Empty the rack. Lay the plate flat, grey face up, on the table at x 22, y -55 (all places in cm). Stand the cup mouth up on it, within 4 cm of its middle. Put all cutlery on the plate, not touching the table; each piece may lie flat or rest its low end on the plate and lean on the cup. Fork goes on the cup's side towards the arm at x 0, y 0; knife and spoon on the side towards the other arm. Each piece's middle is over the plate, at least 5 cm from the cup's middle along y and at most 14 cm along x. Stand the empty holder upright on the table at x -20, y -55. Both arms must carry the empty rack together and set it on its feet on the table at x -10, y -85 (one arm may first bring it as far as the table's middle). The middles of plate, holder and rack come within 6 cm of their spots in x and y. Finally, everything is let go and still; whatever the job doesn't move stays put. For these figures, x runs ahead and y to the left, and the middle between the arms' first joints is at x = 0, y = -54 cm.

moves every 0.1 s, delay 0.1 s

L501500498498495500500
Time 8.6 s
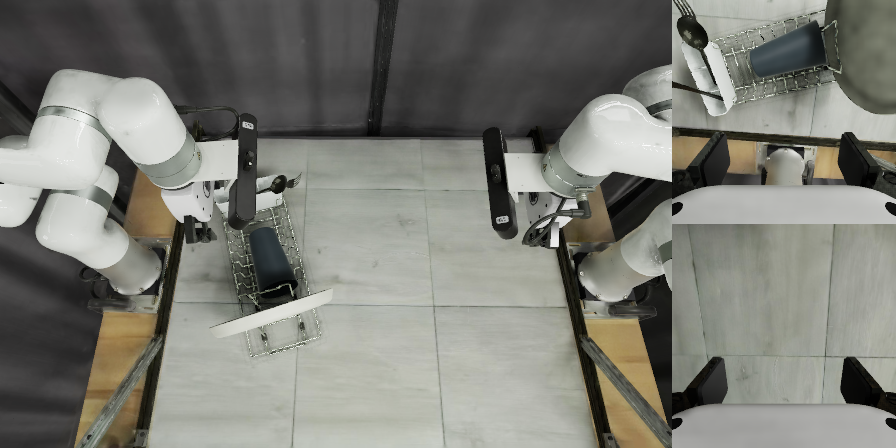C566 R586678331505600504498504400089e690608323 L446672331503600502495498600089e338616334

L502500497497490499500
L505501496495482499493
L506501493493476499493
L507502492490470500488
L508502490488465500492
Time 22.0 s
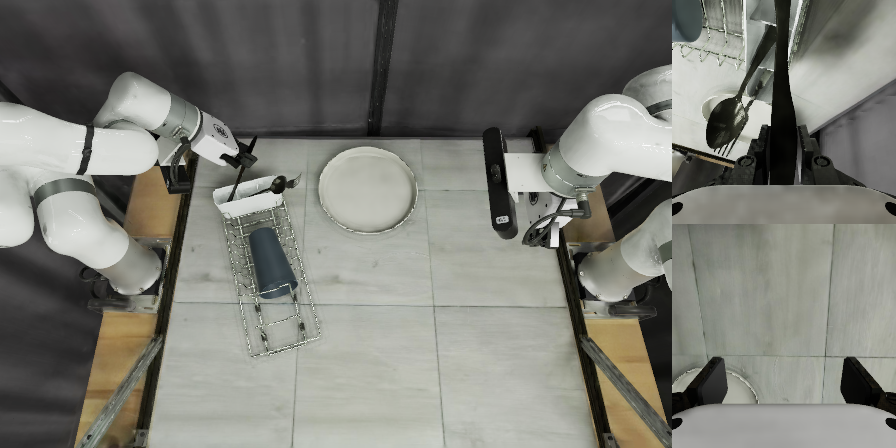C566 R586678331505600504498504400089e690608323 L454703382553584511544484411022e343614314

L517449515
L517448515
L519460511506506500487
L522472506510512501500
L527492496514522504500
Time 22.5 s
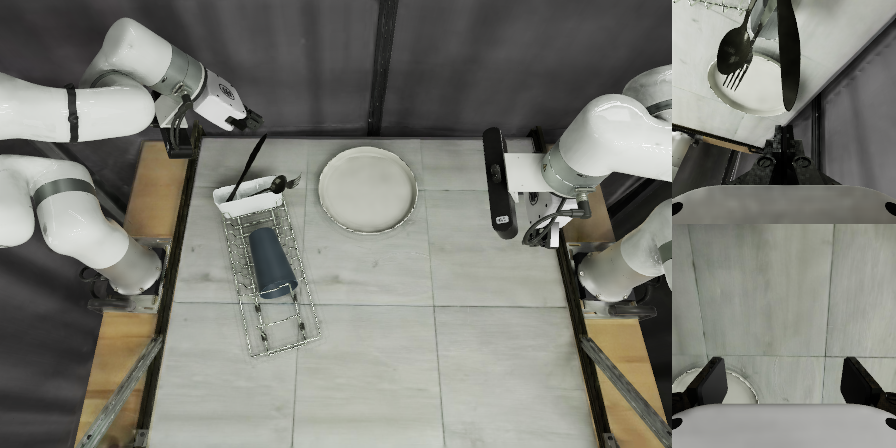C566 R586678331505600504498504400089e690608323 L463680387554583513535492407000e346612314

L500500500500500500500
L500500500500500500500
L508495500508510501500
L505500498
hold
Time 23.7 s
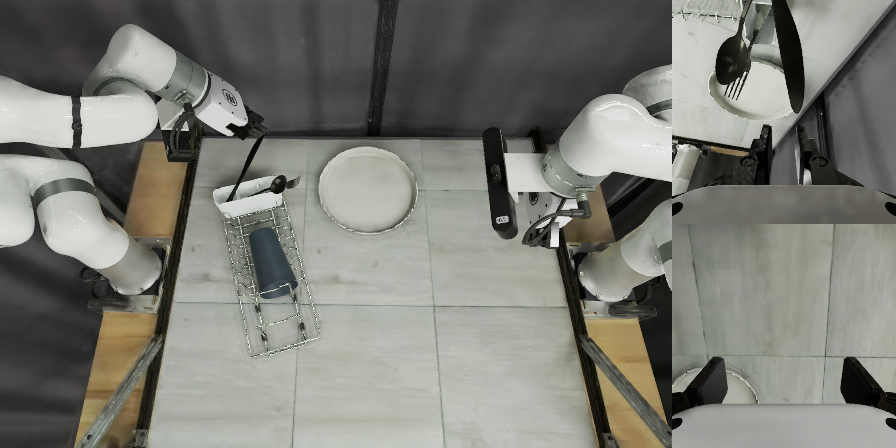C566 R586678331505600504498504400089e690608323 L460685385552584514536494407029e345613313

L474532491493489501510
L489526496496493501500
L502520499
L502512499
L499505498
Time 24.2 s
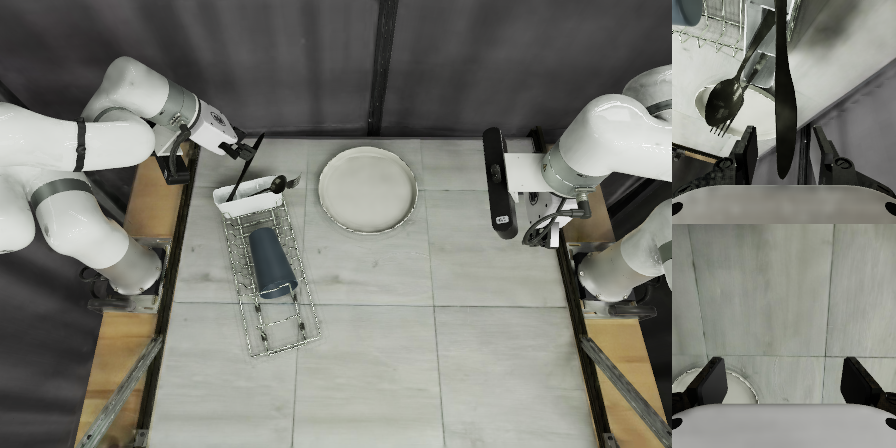C566 R586678331505600504498504400089e690608323 L453698383549586515548487413046e345615308

hold
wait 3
L503505501
L505509501499501500500
L506514500
L507515502499501499500
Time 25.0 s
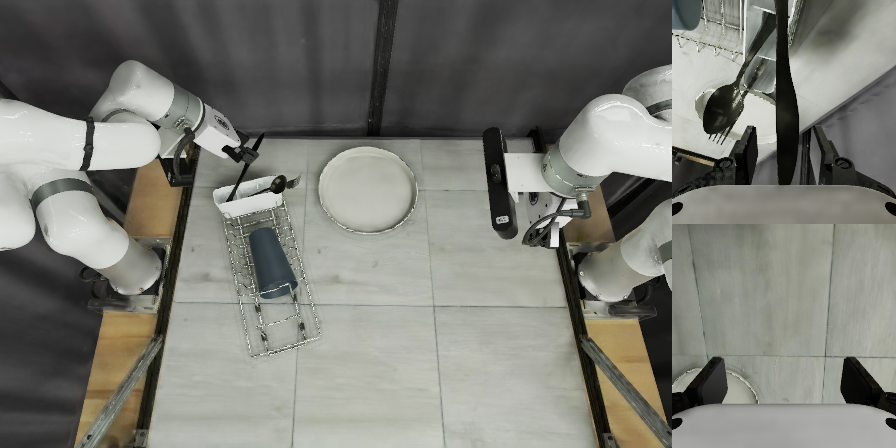C566 R586678331505600504498504400089e690608323 L454701384549586514548487413046e347613311

L506514501
L503512500
L502506500499500501460
L500502499499500501460
L500500500500500500466
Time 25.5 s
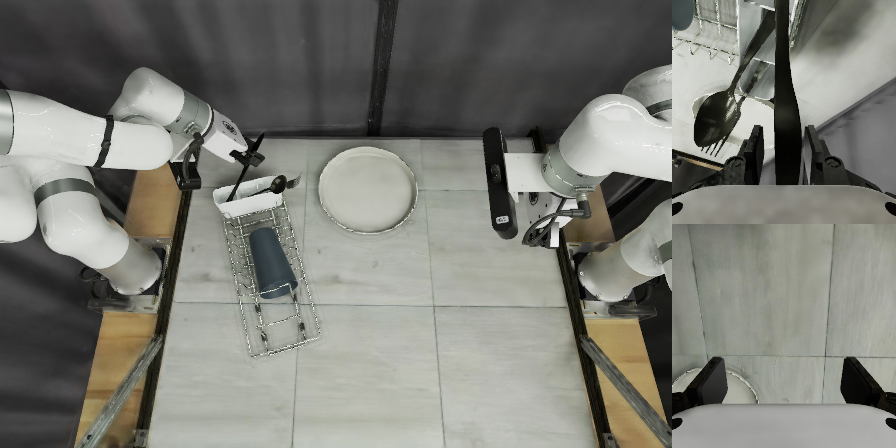C566 R586678331505600504498504400089e690608323 L456706384550586512547485413029e351609317

L500500500500500500479
L500500500500500500479
L500500500500500500479
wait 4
L503493502
L505487504
L511472510
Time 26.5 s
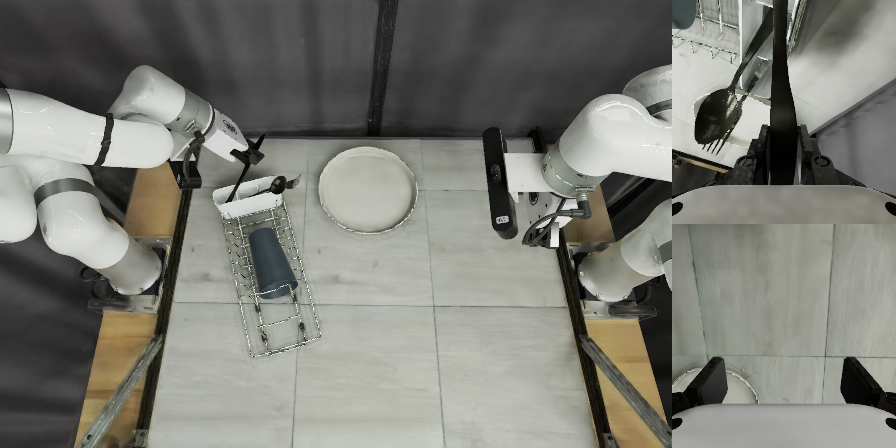C566 R586678331505600504498504400089e690608323 L457705384549586512547485413022e351609317

L516460514
L520452517
L520451517
L522461513506506500490
L524471508509512501490
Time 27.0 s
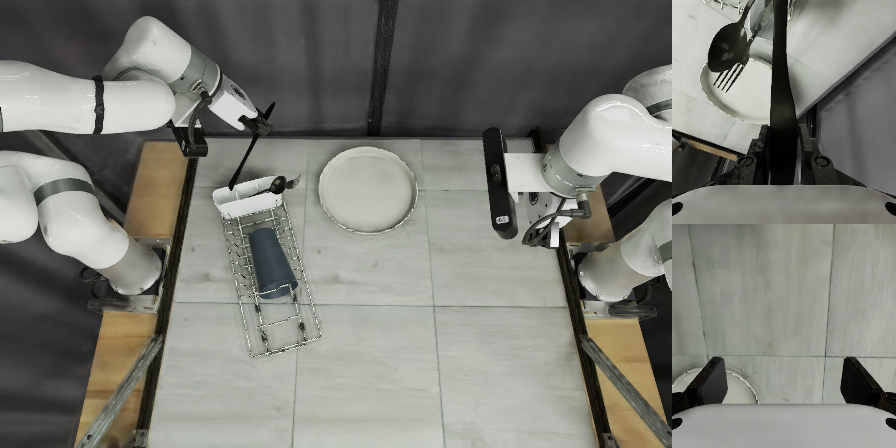C566 R586678331505600504498504400089e690608323 L465685390550586512545486412022e354607317

L527491496513521504490
L530502492518528505490
L532511486519531507490
L533511486520532507490
L533513486520533508490
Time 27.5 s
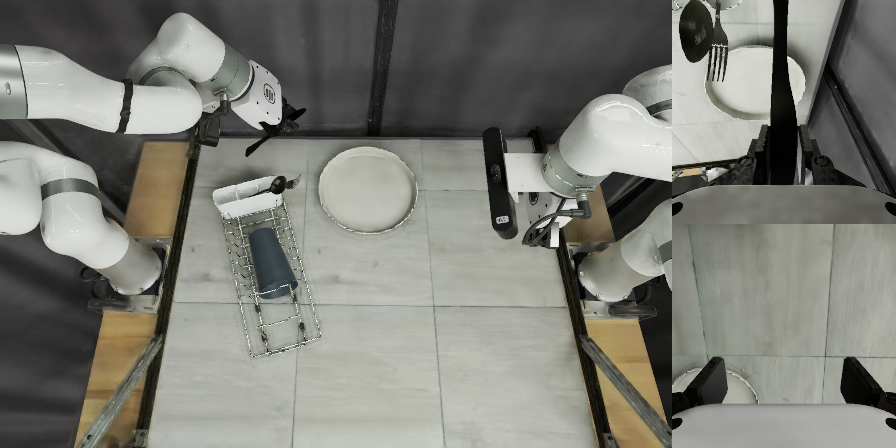C566 R586678331505600504498504400089e690608323 L480682388549586515498518402022e362603324

L533514487520534508490
L532516487520534508490
L530517488520533508490
L529519488520533509490
L528521489520533509490
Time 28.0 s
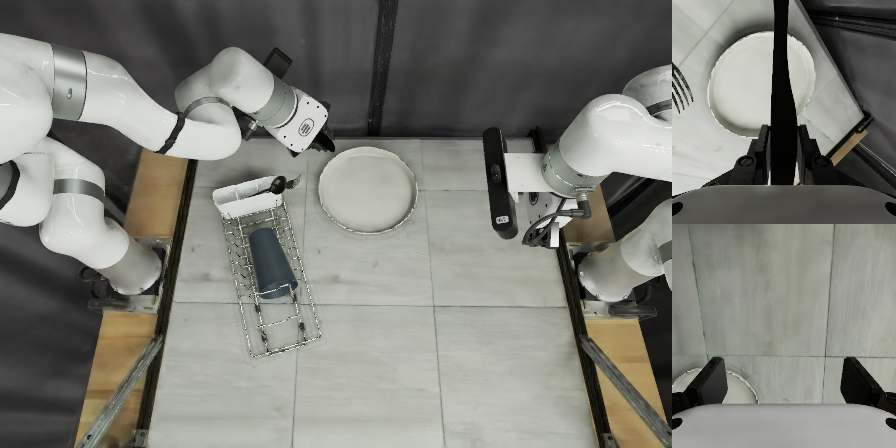C566 R586678331505600504498504400089e690608323 L498690381547587519436547439022e378600331

L528523489519533509490
L526525490519533510490
L526526491519533510490
L526528490519533510490
L526528489519533510490
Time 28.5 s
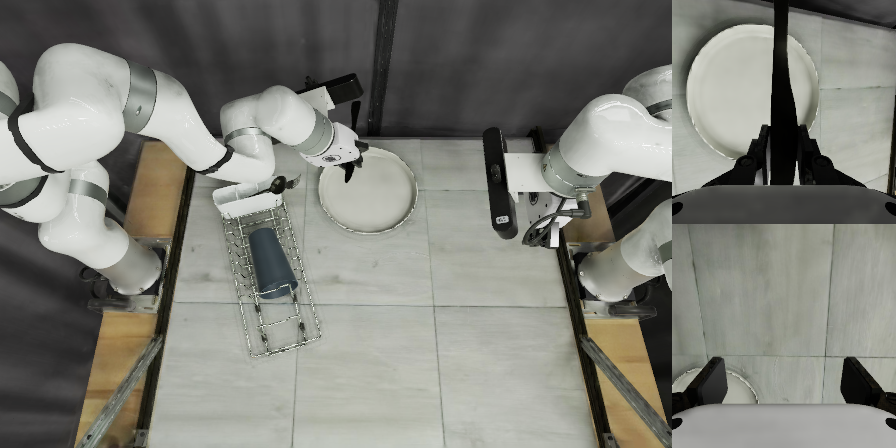C566 R586678331505600504498504400089e690608323 L512702375544587522410543511022e396601334

L525528489518533511490
L526527490518533511490
L527526490518534511490
L522535491515529509490
L519544492512522507490
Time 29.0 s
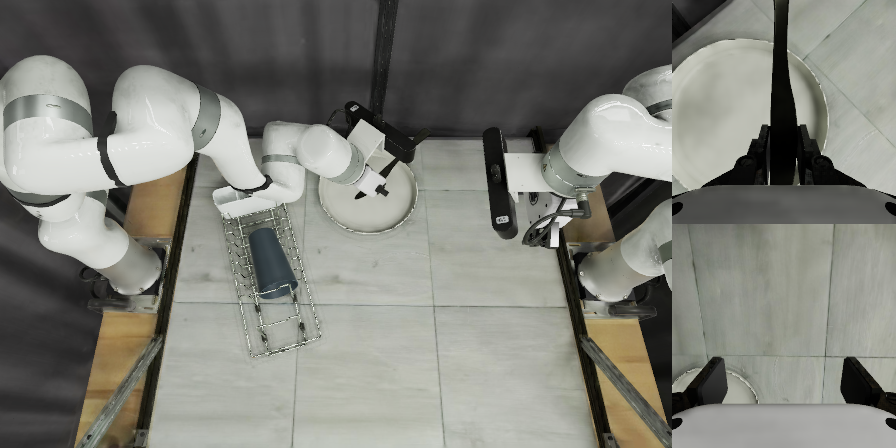C566 R586678331505600504498504400089e690608323 L526716370542587525435510575022e415607335

L508553498507511505490
L502553501502503502490
L497541504
L498528504
L501516502
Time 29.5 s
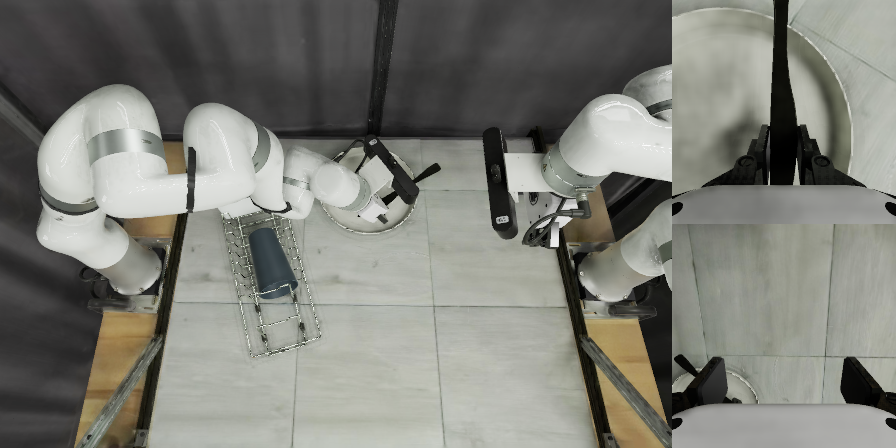C566 R586678331505600504498504400089e690608323 L529740368541587526447500585022e432617333

L500512501
L500506500
hold
hold
hold
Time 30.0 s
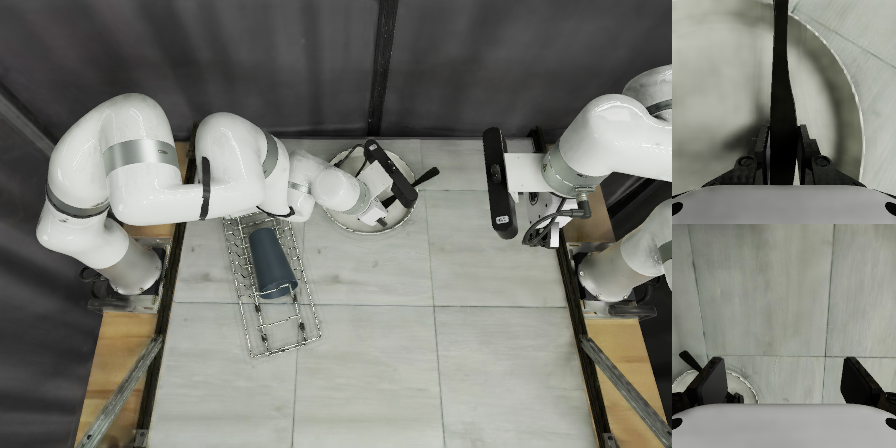C566 R586678331505600504498504400089e690608323 L529744368541587526447500585022e435620332

L500500500500500500514
L500500500500500500511
L500500500500500500509
hold
hold
hold
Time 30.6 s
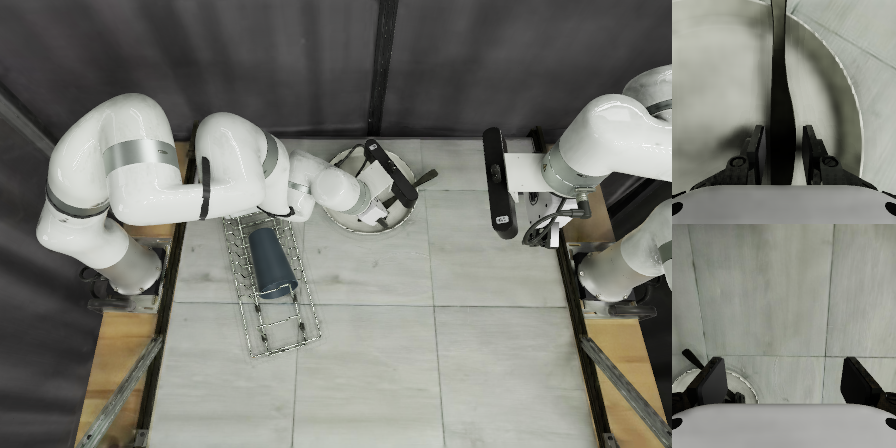C566 R586678331505600504498504400089e690608323 L529744368541587526447500585032e433619332

L497493498
L494487496
L487472492498497499500
L479460490497494498500
L476453493490483494500
L472455497484472491500
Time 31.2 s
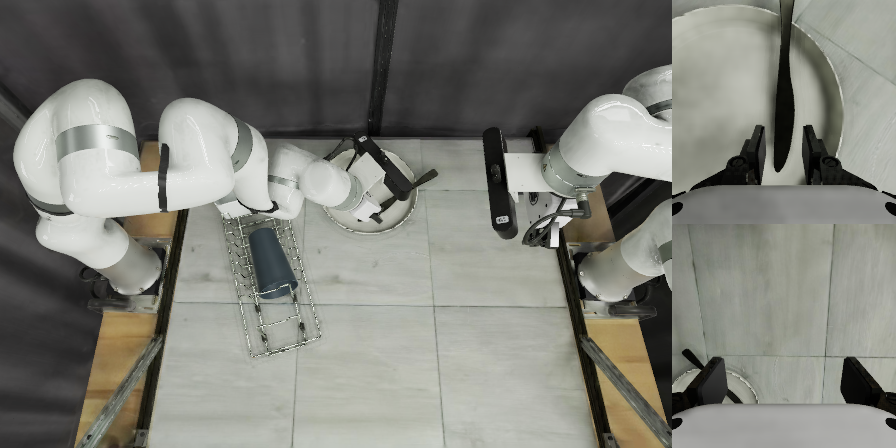C566 R586678331505600504498504400089e690608323 L523730365541588526439505579032e423611331

L472456500483468491500
L473457499482468491500
L474457500482468490500
L473458500482468491500
L473458500482468491500
